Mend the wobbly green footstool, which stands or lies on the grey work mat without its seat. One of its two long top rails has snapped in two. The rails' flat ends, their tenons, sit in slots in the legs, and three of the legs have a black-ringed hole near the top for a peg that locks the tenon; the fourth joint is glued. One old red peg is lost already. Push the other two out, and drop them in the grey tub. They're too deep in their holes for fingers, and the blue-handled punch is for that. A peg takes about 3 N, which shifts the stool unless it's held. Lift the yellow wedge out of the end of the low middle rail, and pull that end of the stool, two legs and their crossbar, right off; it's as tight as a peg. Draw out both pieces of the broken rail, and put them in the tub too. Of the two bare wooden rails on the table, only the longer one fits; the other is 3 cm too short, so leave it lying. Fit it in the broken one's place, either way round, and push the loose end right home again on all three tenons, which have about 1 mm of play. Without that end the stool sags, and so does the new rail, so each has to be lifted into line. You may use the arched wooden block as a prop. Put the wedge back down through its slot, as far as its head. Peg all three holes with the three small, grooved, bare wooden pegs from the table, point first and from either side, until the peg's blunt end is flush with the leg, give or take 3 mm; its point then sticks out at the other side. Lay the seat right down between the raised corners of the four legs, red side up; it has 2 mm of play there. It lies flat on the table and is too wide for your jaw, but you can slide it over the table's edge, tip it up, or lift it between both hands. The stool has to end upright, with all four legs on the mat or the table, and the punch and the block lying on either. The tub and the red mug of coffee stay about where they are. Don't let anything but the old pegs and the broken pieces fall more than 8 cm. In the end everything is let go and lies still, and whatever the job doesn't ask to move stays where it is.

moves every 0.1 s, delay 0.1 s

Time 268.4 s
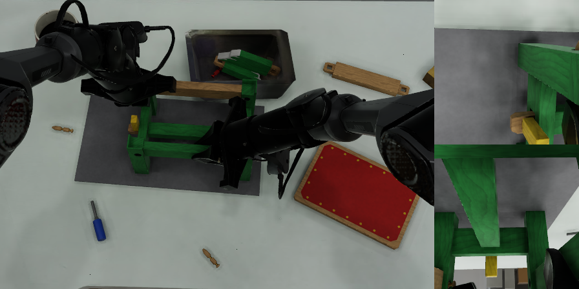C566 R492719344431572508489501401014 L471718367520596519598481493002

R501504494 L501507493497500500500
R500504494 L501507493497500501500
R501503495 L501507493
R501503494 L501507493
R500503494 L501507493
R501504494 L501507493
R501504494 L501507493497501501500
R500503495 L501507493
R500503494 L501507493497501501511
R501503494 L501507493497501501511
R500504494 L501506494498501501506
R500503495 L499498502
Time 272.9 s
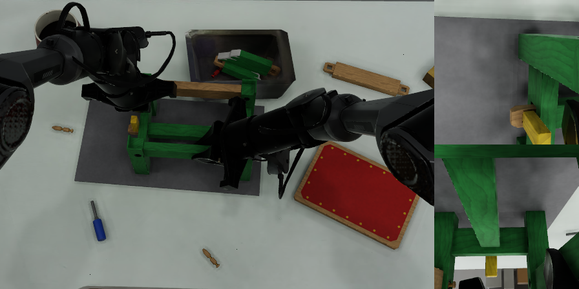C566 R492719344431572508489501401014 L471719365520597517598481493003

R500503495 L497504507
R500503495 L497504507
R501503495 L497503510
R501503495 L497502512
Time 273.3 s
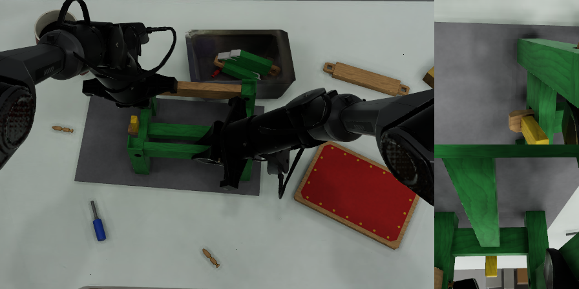C566 R492719344431572508489501401014 L471719366520597515598481493003

R500503495 L497502511
R500504495 L497502508
R501503495 L497502506
R501503495 L497502506
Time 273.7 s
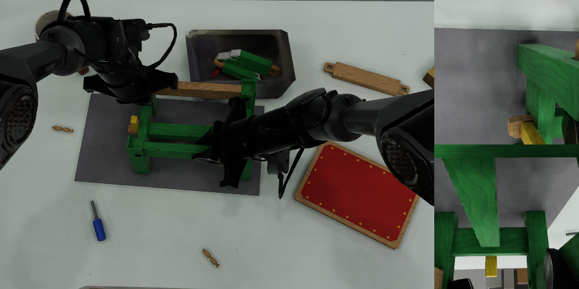C566 R492719344431572508489501401014 L471719367520597514598481493003

R500503495 L497502506
R500503495 L497502506
R501504495 L497502506
R501503495 L498501506
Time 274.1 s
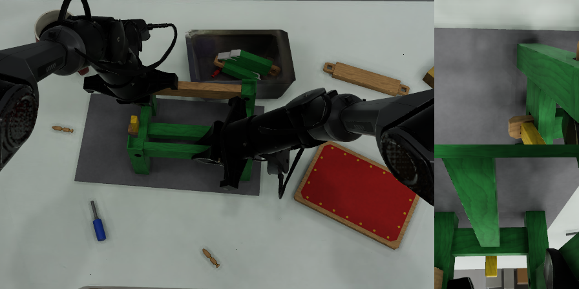C566 R492719344431572508489501401014 L471719367520597514598481493002

R500503495 L499500505
R500504495 L499499505
R501503495 L499499505
R501503495 L499499505
R500504495 L499499504
R500504495 L499499504
R501503495 L499499505
R501503495 L499499504
R500503495 L500499504
R500504494 L499499504
R501503495 L500498493
R501503495 L501497481
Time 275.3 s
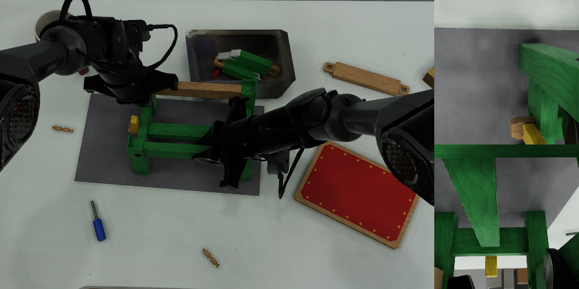C566 R492719344431572508489501401014 L471720367519597513598481493002

R500503495 L501486481
R500503495 L501475481
R501503495 L498470482495498501505
R501504495 L495470481493496501505
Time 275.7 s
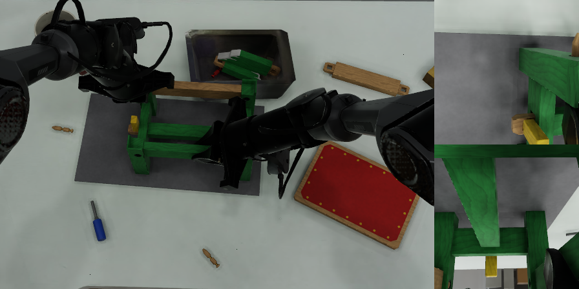C566 R492719344431572508489501401014 L470715368520596520598481494003

R501504495 L488476481492489501507
R500503495 L482482480490483501506
R500503495 L476491479489478501507
R501503495 L473497477488477501505
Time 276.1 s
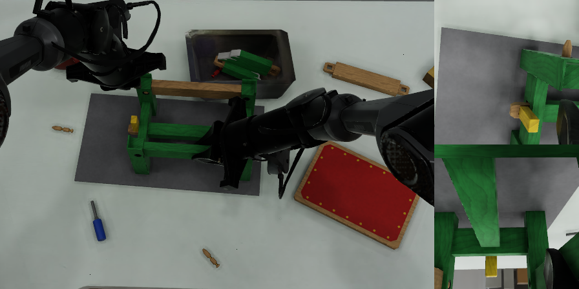C566 R492719344431572508489501401014 L466706369517596523598481507010

R500503495 L472503477488477501506
R500503495 L472505477488477501500
R501503495 L473508478488477501505
R500503495 L473511478488477501500
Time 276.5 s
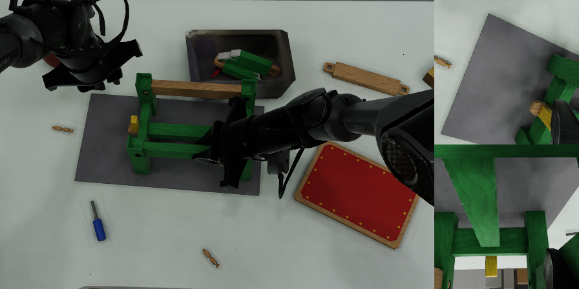C566 R492719344431572508489501401014 L457705369511597522592482534018

R500503495 L475515477488477501505
R500503495 L476519477488477501500
R500503495 L479524476487477501500
R500503495 L480527476487477501500
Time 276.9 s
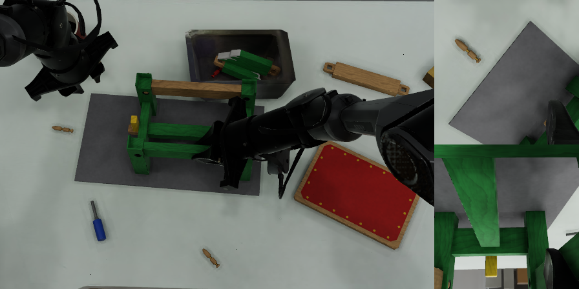C566 R492719344431572508489501401014 L448708369505598521580483558023

R500503495 L482529477488477501500
R500503495 L484529479488477501500
R500503495 L487529481489476501500
R500503495 L489529482490476501500
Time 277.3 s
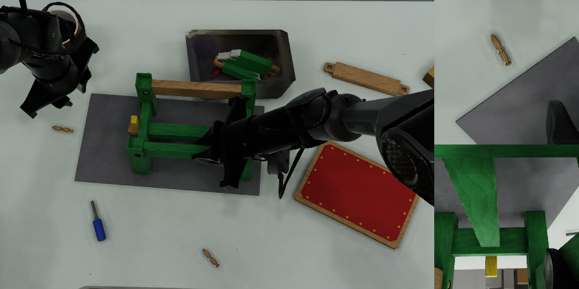C566 R492719344431572508489501401014 L441715367500599515562488577023

R500503495 L491529483490476501500
R501503495 L492530483490476500500
R500503495 L494528483490478500500
R500503495 L496525483491481500500
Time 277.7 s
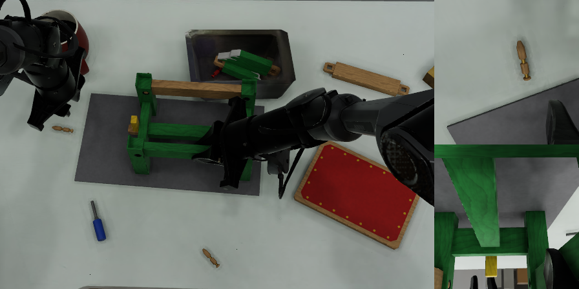C566 R492719344431572508489501401014 L437724367497599510539492592023

R500503495 L497521483491484501500
R501503495 L499515483492490501500
R500503495 L500513483492493501500
R500503495 L501512483492496501500
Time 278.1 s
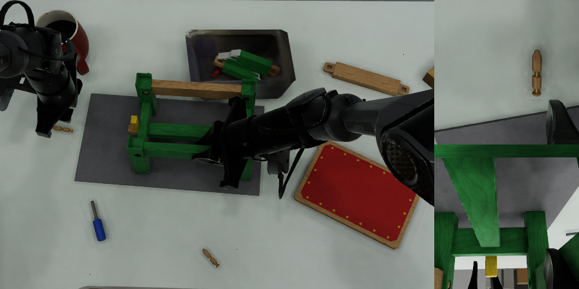C566 R492719344431572508489501401014 L436730367495600508524494597023

R500503495 L501512483493496500500
R500503495 L501512482493497500500
R501503495 L501512482493497500500
R500503495 L502512482492497501500
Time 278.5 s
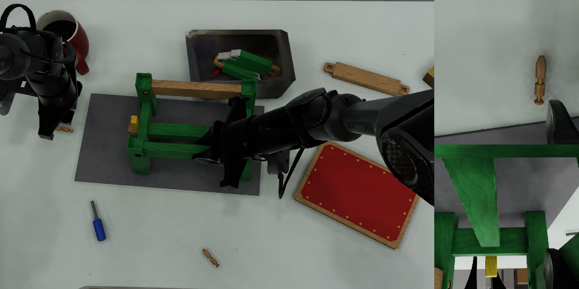C566 R492719344431572508489501401014 L435733367495600507520494598023

R500503495 L502509482492497501500
R500503495 L503505483493498501500
R500503495 L503504482493500500500
R500503495 L503503482493500500500
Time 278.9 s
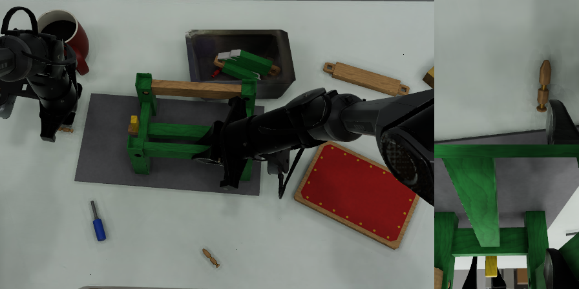C566 R492719344431572508489501401014 L435734367494600507518494598023

R500503495 L503503482493500500500
R500503495 L503503481492500500500
R500503495 L503503483493500500500
R500503495 L503502486494500500500
R500503495 L503502490496500500500
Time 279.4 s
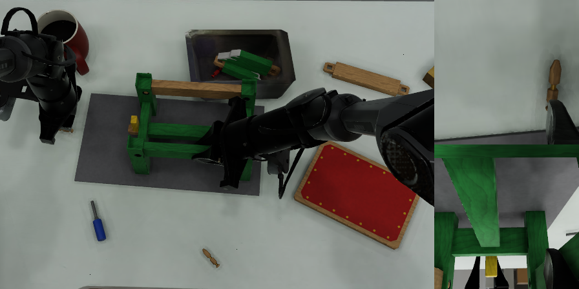C566 R492719344431572508489501401014 L435735365494600504517497598023

R500503495 L503501495
R500503495 L502500498
R501503495
R501503495
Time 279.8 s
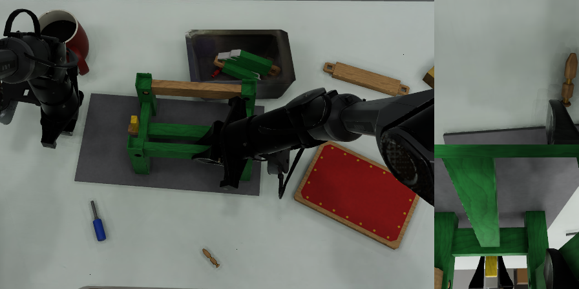C566 R492719344431572508489501401014 L436735363494600501517500598023

R500503495
R500503495
R500503495 L500503500501501500500
R500503495 L500507500500502501500
R501503495 L500506500
R501503495 L500507501
R500503495 L499507504
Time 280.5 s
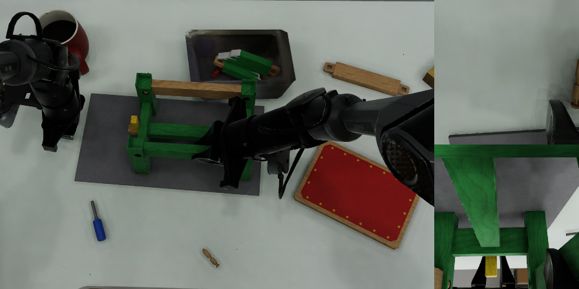C566 R492719344431572508489501401014 L436737362494600499518502598023

R500503495 L498507505
R501503495 L498505506
R500503495 L498502507503501500500
R500503495 L498502507503501500500
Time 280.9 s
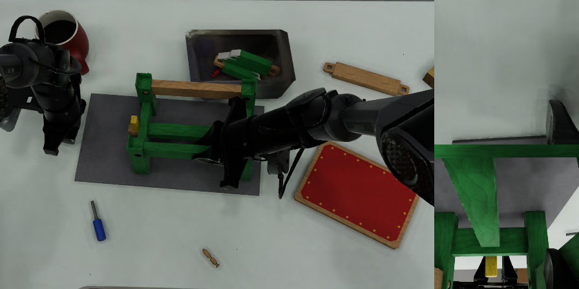C566 R492719344431572508489501401014 L436739361494600498518503598023

R500503495 L498502507503501500500
R501503495 L498503506
R501503495 L497504506
R500503495 L497503506502500500476
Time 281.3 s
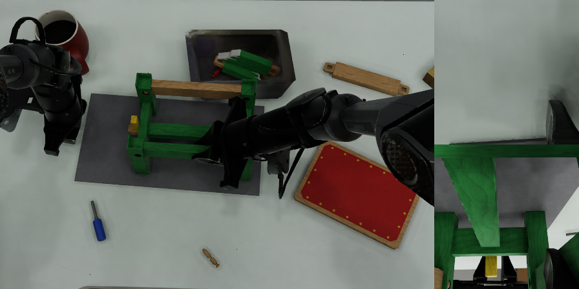C566 R492719344431572508489501401014 L436739361494600499518502598023

R500503495 L497501507502500500476
R500503495 L497501505502500500490
R500503495 L497501505502500501494
R500503495 L497501505502500501494
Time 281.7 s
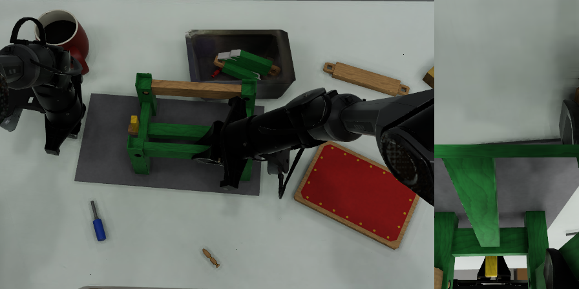C566 R492719344431572508489501401014 L436740362494600500519501598006

R500503495 L497501504502500500494
R500503495 L498501503
R501503495 L498501502
R501503495 L499501502
R500503495 L499501502
R500503495 L499501502
R501503495
R500503495
R500503495
R500503495
R500503495
R500503495
R500503495
R500503495
R500503495
R500503495 L501489499500501500495
R500503495 L502478497501503500495
R500503495 L503472489502510497495
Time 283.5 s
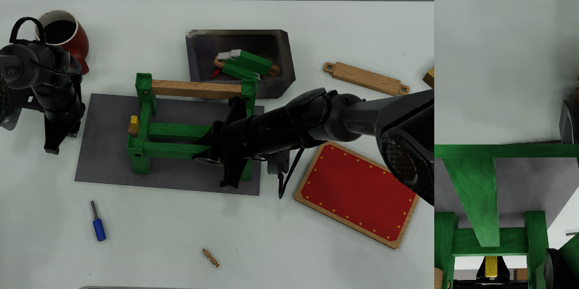C566 R492719344431572508489501401014 L436739362494600501519501598006

R500503495 L503468483503516495495
R500503495 L507470479504521493495
R500503495 L509472476505522492495
R501503495 L513473475505523492495
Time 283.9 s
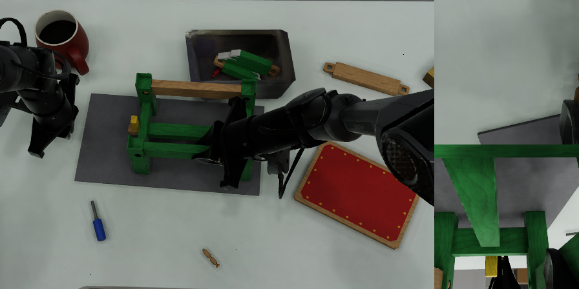C566 R492719344431572508489501401014 L436731357500600505536495593006

R500503495 L515475474505523492495
R500503495 L517477474505523492495
R501503495 L518478473506523492495
R500503495 L519480473506523491495
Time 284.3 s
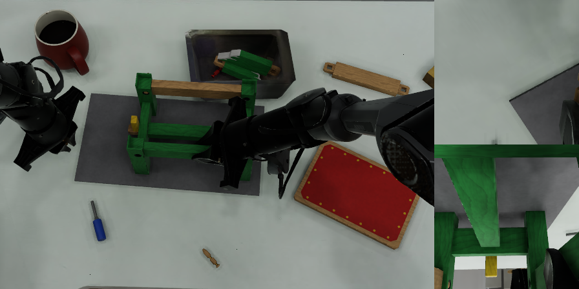C566 R492719344431572508489501401014 L439725349510599509558487580006

R500503495 L520481473506523491495
R500503495 L523483474505523491495
R500503495 L526484474505524491495
R500503495 L527485474506524491495
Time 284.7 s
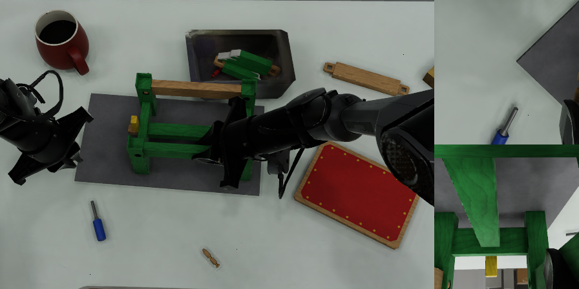C566 R492719344431572508489501401014 L444720340522597511575476562006

R501503495 L529486473506524491495
R500503495 L532488473506524491495
R500503495 L533489474505524490495
R500503495 L535491476505525490495
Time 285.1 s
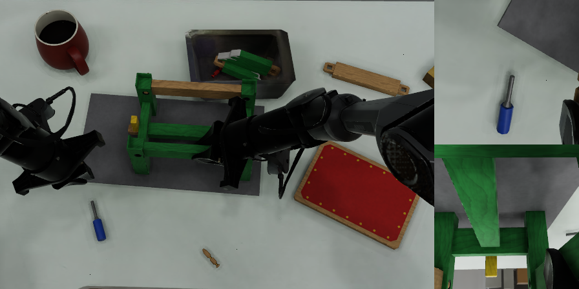C566 R492719344431572508489501401014 L451718333531594510586467540006

R501503495 L536492478505524489495
R501503495 L529493483503517491495
R500503495 L528495488503515492495
R500503495 L528498490502514492495
